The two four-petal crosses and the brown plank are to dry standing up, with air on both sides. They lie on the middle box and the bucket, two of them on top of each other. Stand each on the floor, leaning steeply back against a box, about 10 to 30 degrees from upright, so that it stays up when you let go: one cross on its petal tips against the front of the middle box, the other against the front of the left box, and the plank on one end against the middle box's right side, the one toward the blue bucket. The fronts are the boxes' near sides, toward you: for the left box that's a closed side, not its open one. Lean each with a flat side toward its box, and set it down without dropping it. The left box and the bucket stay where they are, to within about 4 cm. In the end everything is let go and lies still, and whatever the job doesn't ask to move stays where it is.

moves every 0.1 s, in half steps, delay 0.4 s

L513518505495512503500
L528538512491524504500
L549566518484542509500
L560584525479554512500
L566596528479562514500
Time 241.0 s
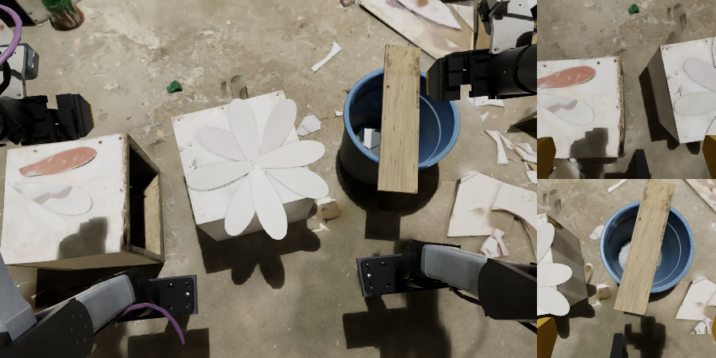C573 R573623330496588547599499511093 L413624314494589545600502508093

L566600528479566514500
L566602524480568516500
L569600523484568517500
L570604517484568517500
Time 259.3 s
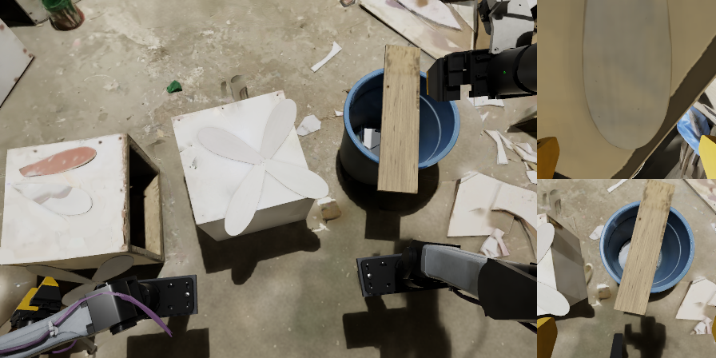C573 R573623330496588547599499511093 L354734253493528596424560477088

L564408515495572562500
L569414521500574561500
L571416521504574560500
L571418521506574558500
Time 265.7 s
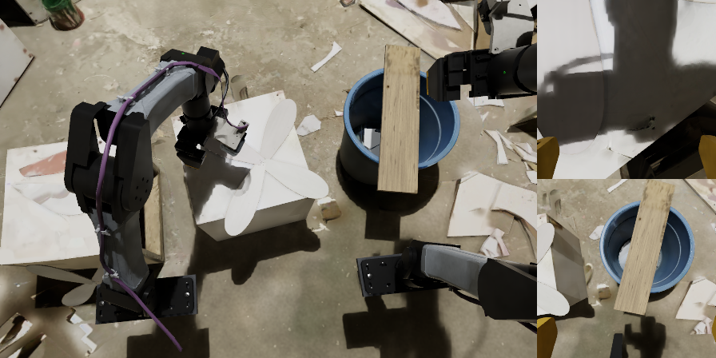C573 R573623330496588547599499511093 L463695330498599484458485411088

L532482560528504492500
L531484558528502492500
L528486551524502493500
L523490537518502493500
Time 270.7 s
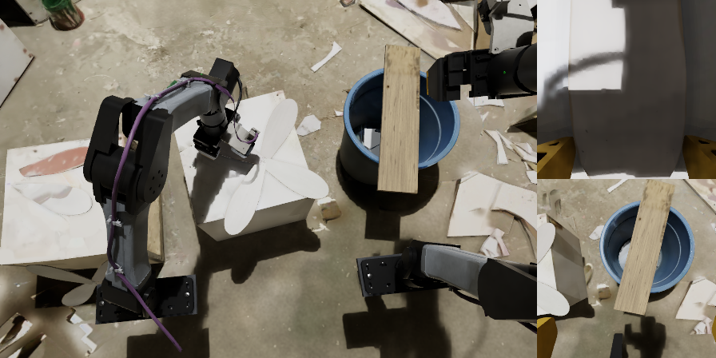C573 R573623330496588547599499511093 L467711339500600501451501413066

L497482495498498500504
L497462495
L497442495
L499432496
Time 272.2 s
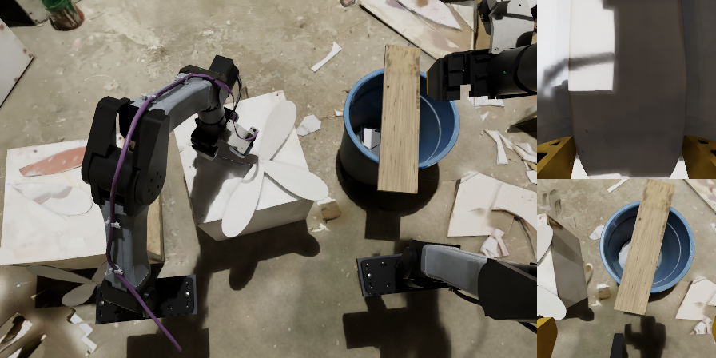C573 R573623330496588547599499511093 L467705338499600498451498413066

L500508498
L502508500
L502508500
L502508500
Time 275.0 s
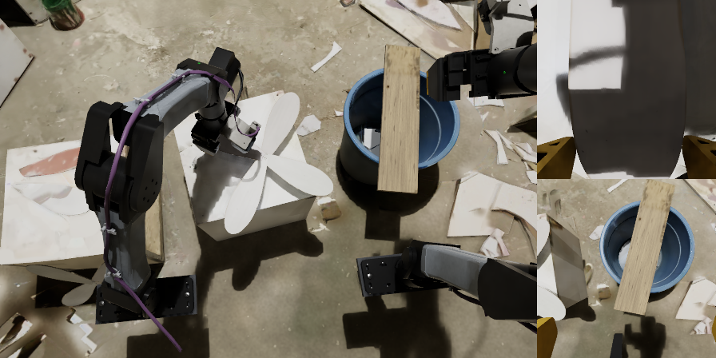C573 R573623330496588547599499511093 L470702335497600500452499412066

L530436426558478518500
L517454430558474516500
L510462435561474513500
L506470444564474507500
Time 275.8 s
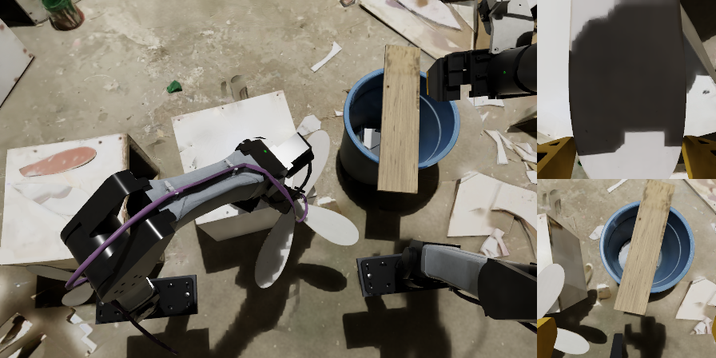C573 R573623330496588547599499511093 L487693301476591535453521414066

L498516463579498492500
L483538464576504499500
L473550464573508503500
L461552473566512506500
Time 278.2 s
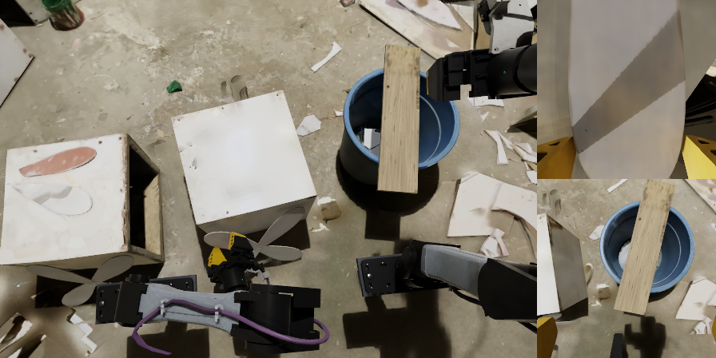C573 R573623330496588547599499511093 L468735279475537590432559457066

L493486505505502507500
L491490502503500507500
L494494501
L496498499
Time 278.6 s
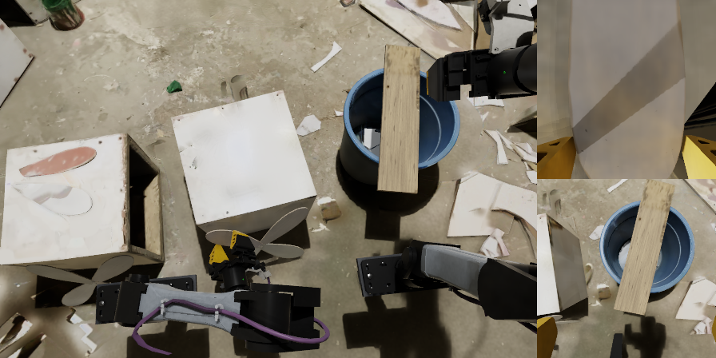C573 R573623330496588547599499511093 L470733281479533592431561462066

hold
L500508500
L504514499
L504514499
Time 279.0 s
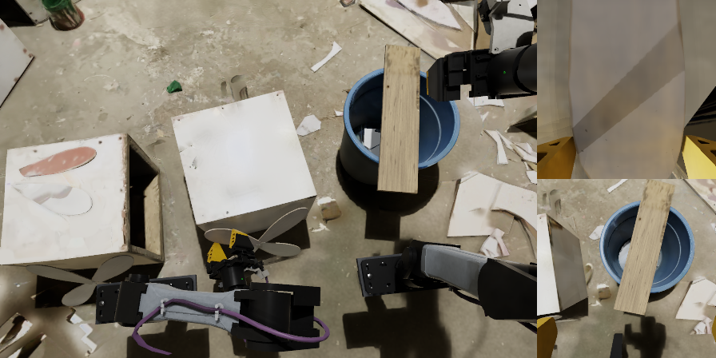C573 R573623330496588547599499511093 L468732281478531593428559463066

L509518498
L513522499
L515522499499500494500
L513522499
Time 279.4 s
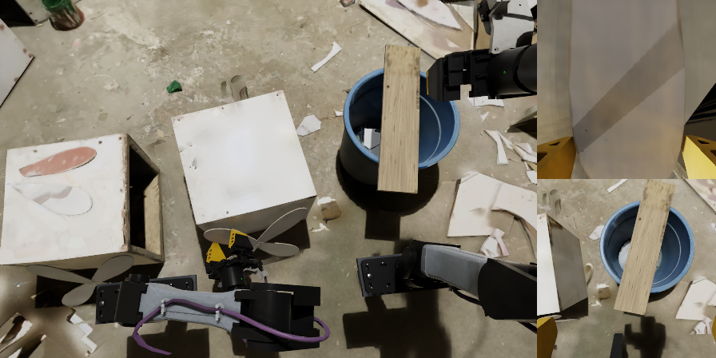C573 R573623330496588547599499511093 L468732281478530593427558464066

L515524497499500494500
L519522498500500492500
L519524498500500492500
L500500500500500500500
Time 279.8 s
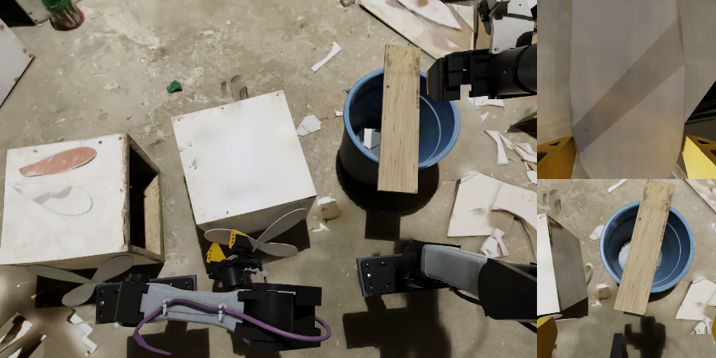C573 R573623330496588547599499511093 L468734281477530593426557464066

L500500500
L504502499
L504502499
L504502499498500498526
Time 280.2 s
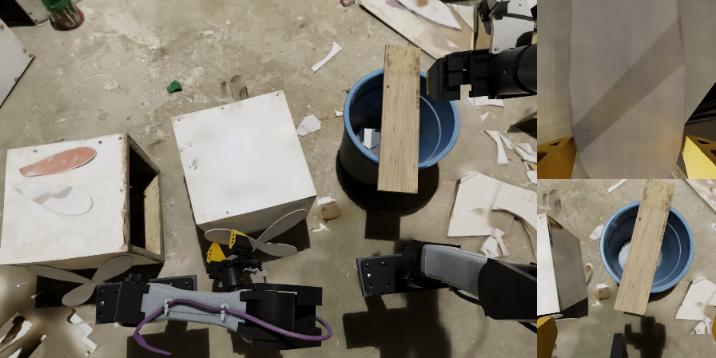C573 R573623330496588547599499511093 L468735282478529593426557465066

L504502499498500498526
L504502499498500498515
L504502499
L504502499
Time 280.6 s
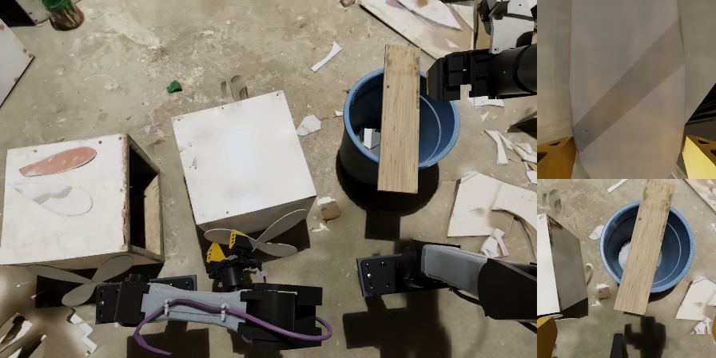C573 R573623330496588547599499511093 L468735282478529593426557465076

L504502499
L504502499
L504502499
L510498484
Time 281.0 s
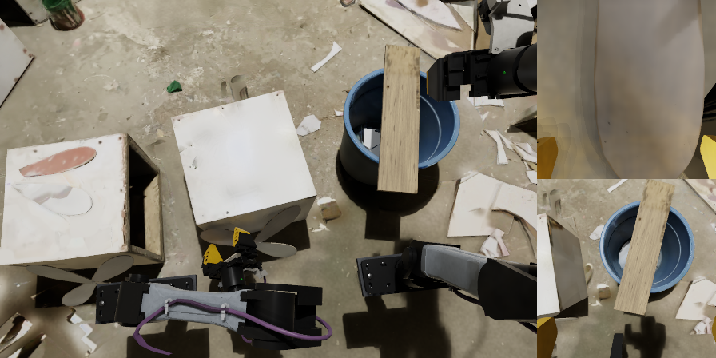C573 R573623330496588547599499511093 L468735282478529593426557465090

L513494468
L528498443493498494500
L541504423490496490500
L562534435479494481500
L576558457471490473500
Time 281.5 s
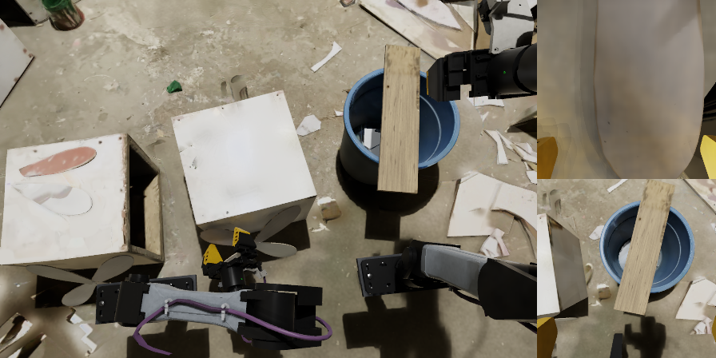C573 R573623330496588547599499511093 L468735281478528593426557465090

L596574479464492468500
L620582490459498463500
L640578493459510461500
L664572489458518455500
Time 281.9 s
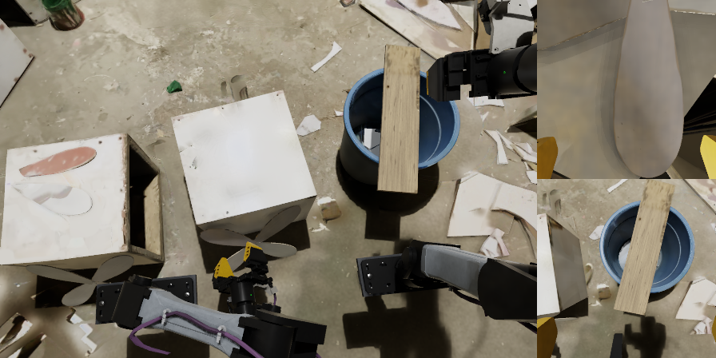C573 R573623330496588547599499511093 L479740271484538591430561462090

L675560485461526453494
L681548487461532451494
L681532495466534448488
L679520505470534447488
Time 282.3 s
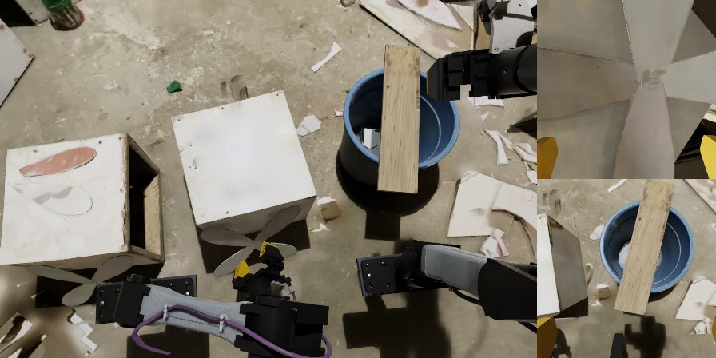C573 R573623330496588547599499511093 L493750272491554584437562453089

L674500518479534445488
L668486525486536442488
L664466536494538440488
L660450544502540439492
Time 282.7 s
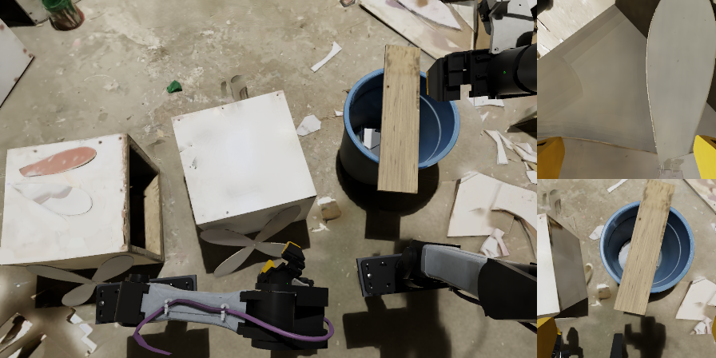C573 R573623330496588547599499511093 L509756273508565576440564452076

L648430553513542437500
L641414560521542437500
L630394562530542437500
L626374563536542436500
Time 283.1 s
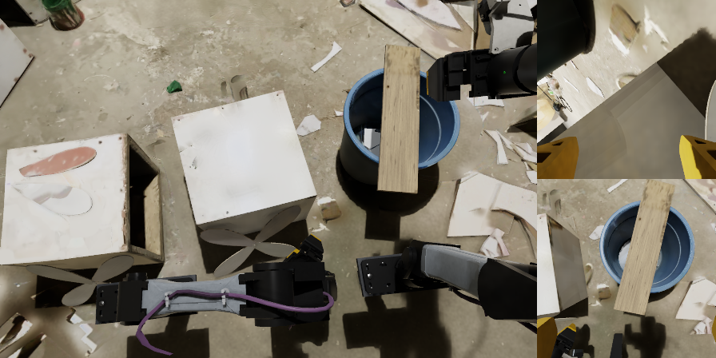C573 R573623330496588547599499511093 L527753281531564571448573457060

L631358560537544432500
L632350554537544432500
L635360540528544436500
L636376526520544443500
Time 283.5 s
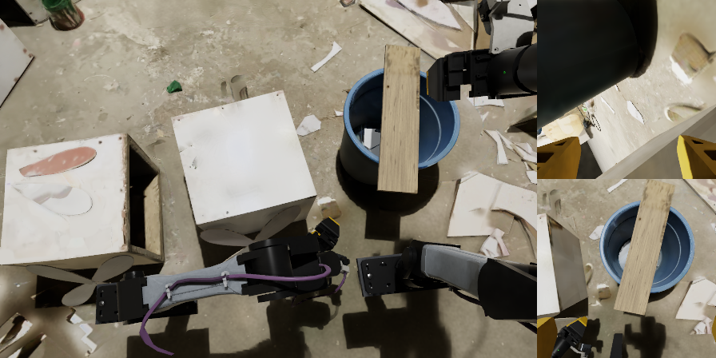C573 R573623330496588547599499511093 L539744292552548571457586472060

L621406507511538455500
L601432496507532465500
L578462490505524477500
L563482491503518484500
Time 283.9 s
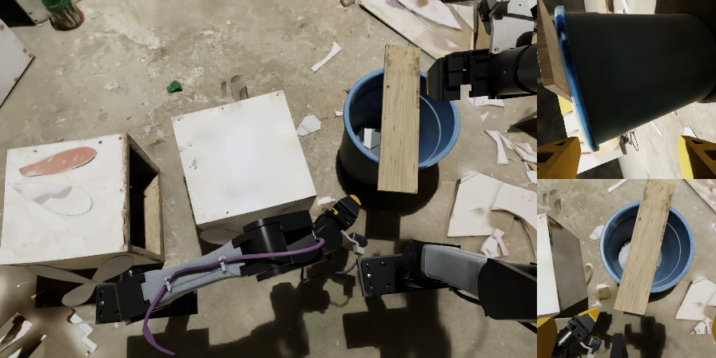C573 R573623330496588547599499511093 L556727304569526567475596489060

L543494491502514488500
L527496487500512488500
L520494484500512488500
L519490486501512486500
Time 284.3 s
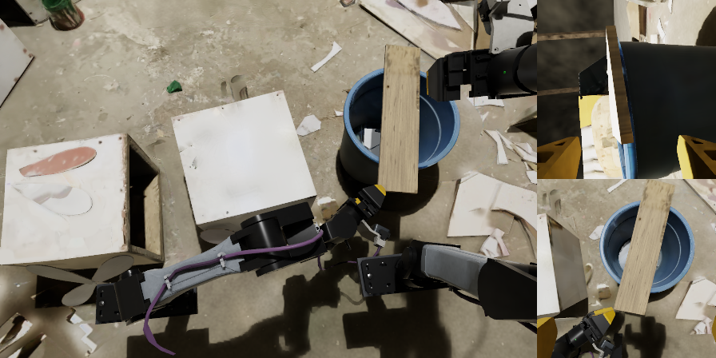C573 R573623330496588547599499511093 L568719306577516562485599493060

L521488486503512486500
L521486486503512484500
L519484488503510484500
L514476491503508484500
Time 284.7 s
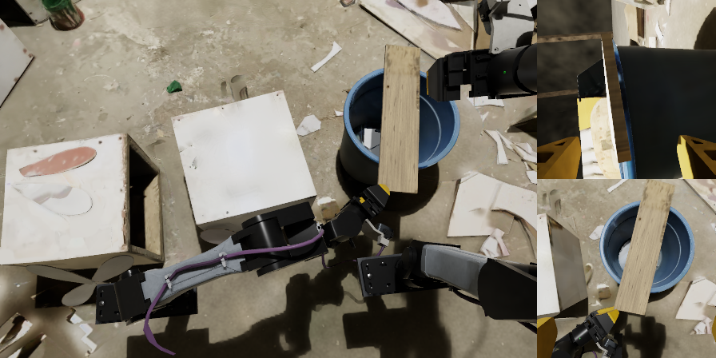C573 R573623330496588547599499511093 L569721306577518562483598493060

L511470494503504484500
L511470498503502486500
L506478499502500490500
L502488498
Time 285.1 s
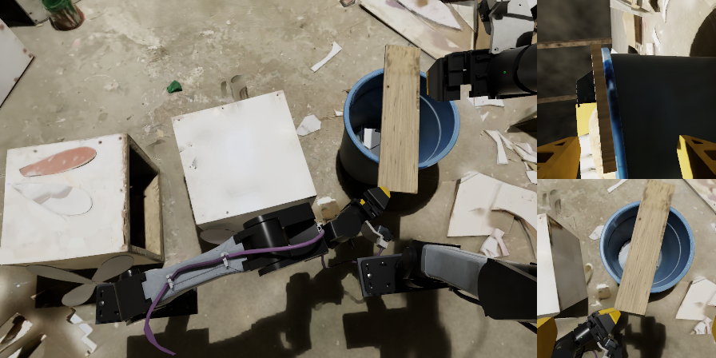C573 R573623330496588547599499511093 L570723305579518558483598493060

hold
hold
L498504502
L498504502
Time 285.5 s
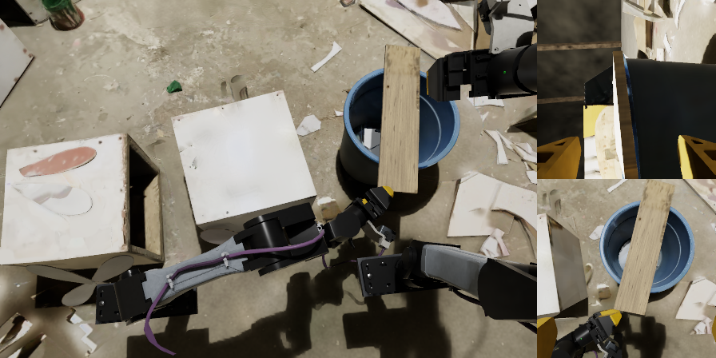C573 R573623330496588547599499511093 L571719304581512557489599495060

L498504502
L498504502
L498504502
L498504502
L498504502
L498504502
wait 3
L509504508502500500493
L521504515502500498493
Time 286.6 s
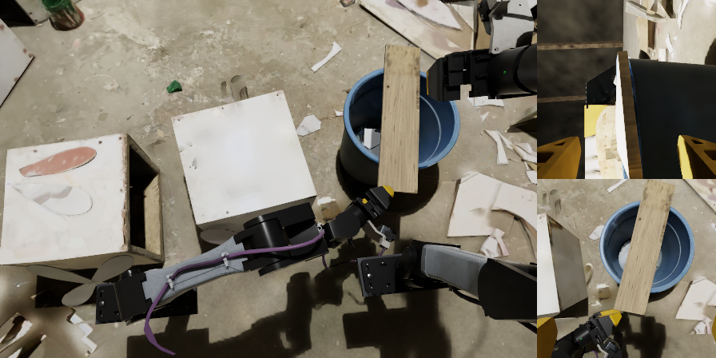C573 R573623330496588547599499511093 L571719304581511557490599494060

L532504523503500496491
L537510528504500499494
L534516532504500501491
L530520535504500503494
L524522532503500505491
L519520526503502505494
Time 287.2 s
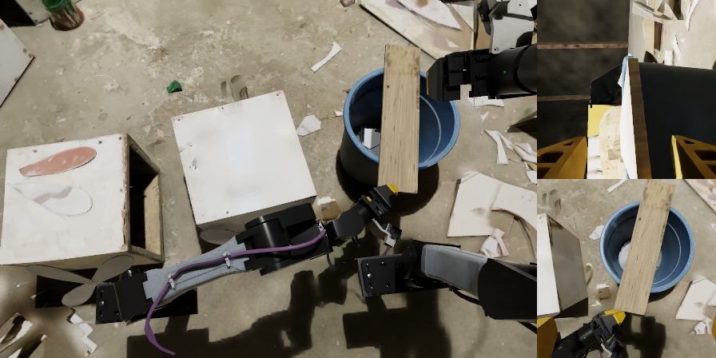C573 R573623330496588547599499511093 L576717306581506558495600496048

L513518515503502507500
L506516509502502509500
L503516507502502509500
L501514506503502507500
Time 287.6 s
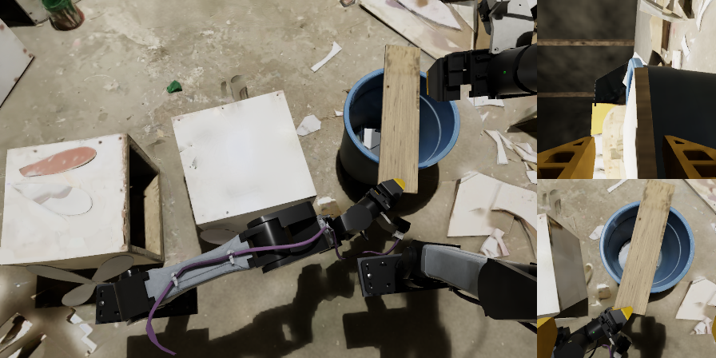C573 R573623330496588547599499511093 L581718311581503559498600497037

L501510506503504507464
L501510506503504505464
L501508506503502505487
L497516505499502506492
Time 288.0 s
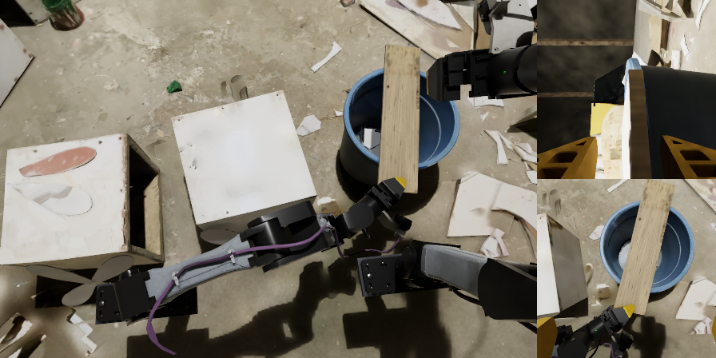C573 R573623330496588547599499511093 L581718311581504559497600497037

L495518503497502505492
L498516502497500504492
L498502502
L498490500
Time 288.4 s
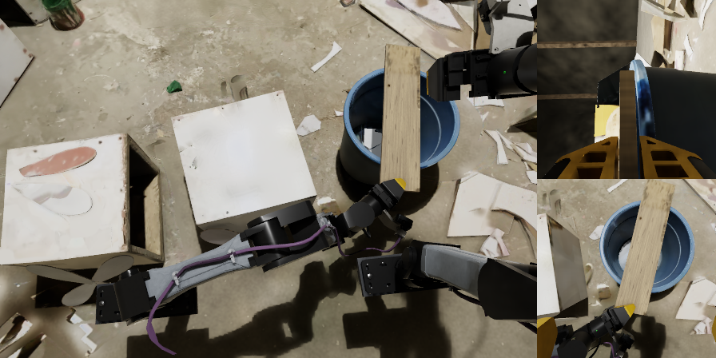C573 R573623330496588547599499511093 L582718311581503558497600500009

L496466501
L493442505
L492418511
L495396515
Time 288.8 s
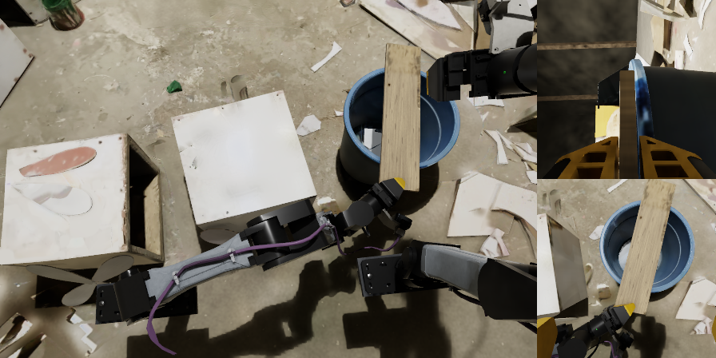C573 R573623330496588547599499511093 L582718312582503558496600500009

L496392518
L496390522498496491492
L498402518500496488492
L501410516503494486492
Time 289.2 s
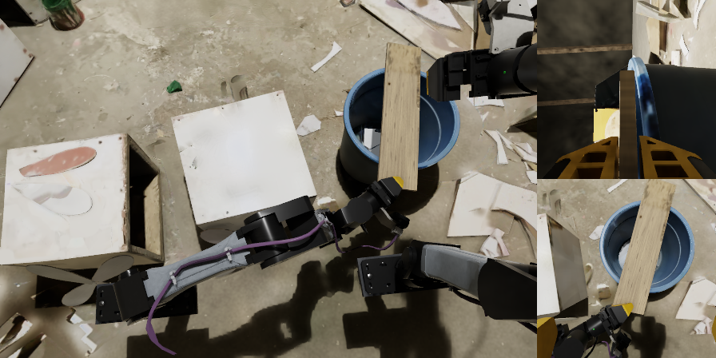C573 R573623330496588547599499511093 L580714312583509556490599498009

L503416515505494485492
L503416513505494485492
L503416513505492485492
L503416513505492485492
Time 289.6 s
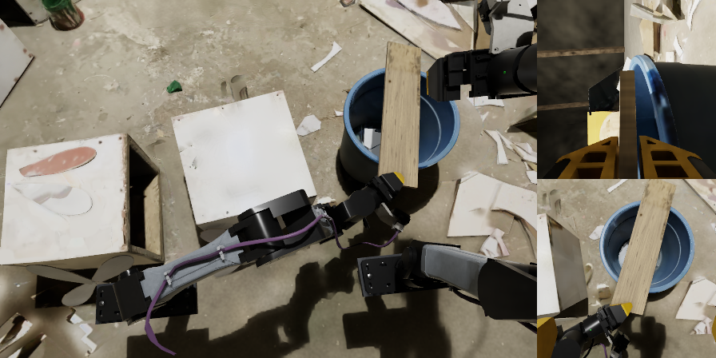C573 R573623330496588547599499511093 L579712313583512554488599496009

L504420511505492485492
L506426511507494485492
L506432511509494486492
L506440509511496488492
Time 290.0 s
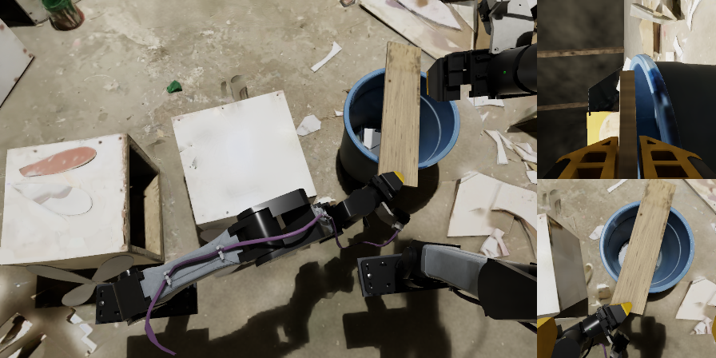C573 R573623330496588547599499511093 L579711313583513554488599495009

L507448504511498488492
L509460498510500490492
L507472495508502493492
L505482495507502495492
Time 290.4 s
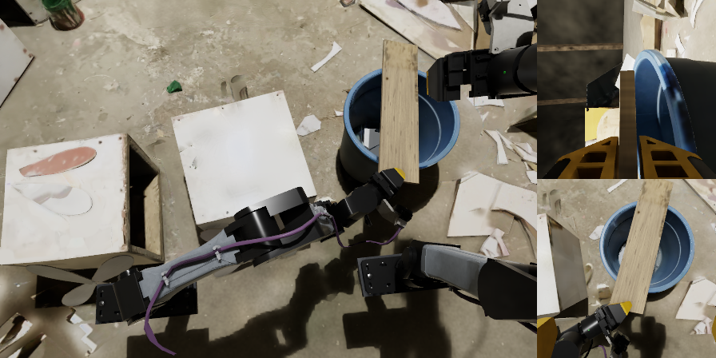C573 R573623330496588547599499511093 L579707315581512557490599494009

L506486493505504497492
L506488493505504497492
L506492493
L505496495
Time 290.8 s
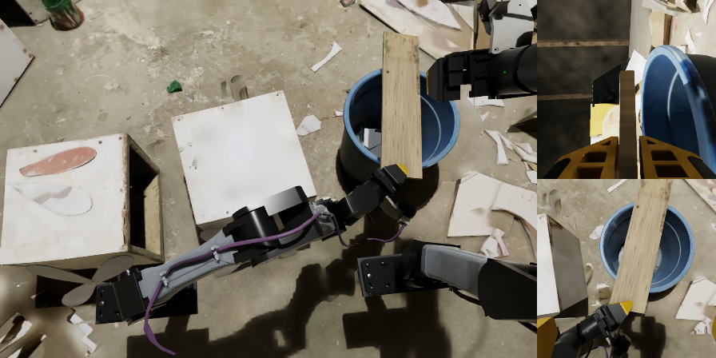C573 R573623330496588547599499511093 L579703316581509558493600495009

L505498495
L503500496
L503502496
hold
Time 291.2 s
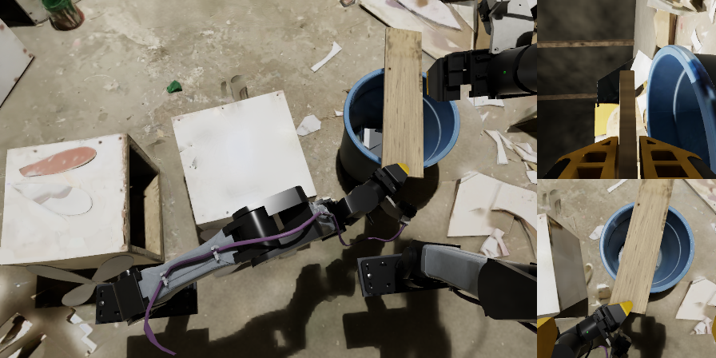C573 R573623330496588547599499511093 L579702316581506558494600498009

hold
L498488508493496496492
L492476519488490491492
L484456529479480485492
L471446539470472479492
L456444546462462478492
L443452547457456479492
L432462541455452480492
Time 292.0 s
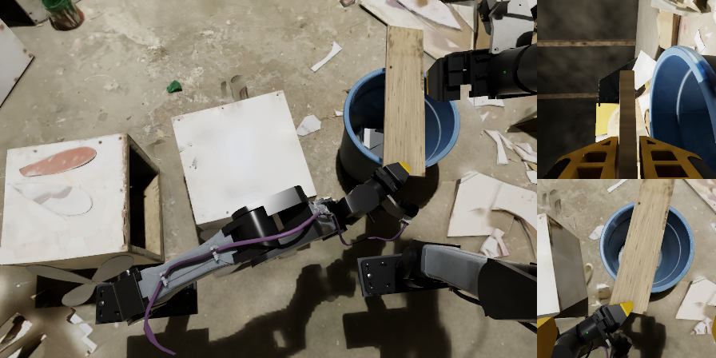C573 R573623330496588547599499511093 L579695317580503560500600494009

L428470534453450480492
L423472525451452480492
L421474518450454477492
L420478510448460475492
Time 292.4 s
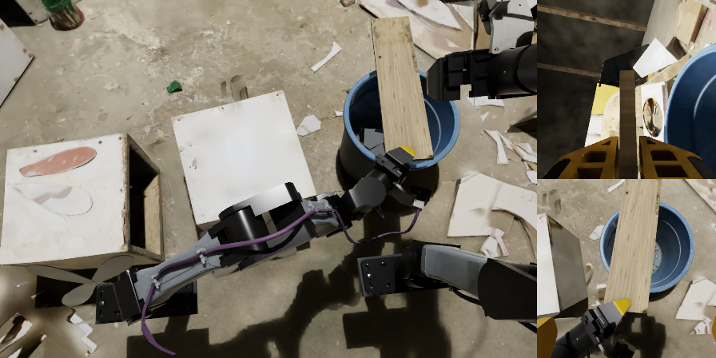C573 R573623330496588547599499511093 L575681321571500570516597483009

L423482504448464473492
L425494499449466471492
L425506499449466471492
L426524503451466471492
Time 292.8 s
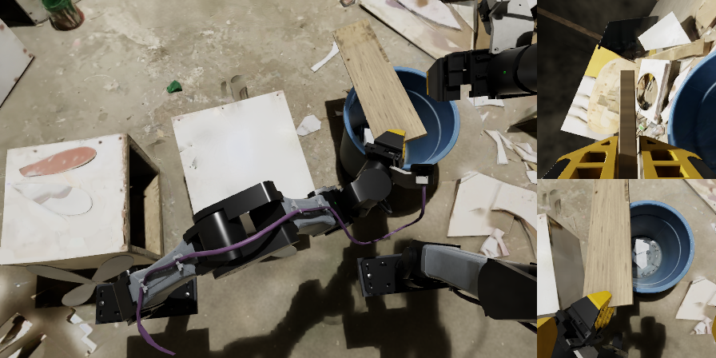C573 R573623330496588547599499511093 L565666325557504582537588471009

L427536505453466472492
L431556516457462473492
L431568527459458471492
L435586538463454470492
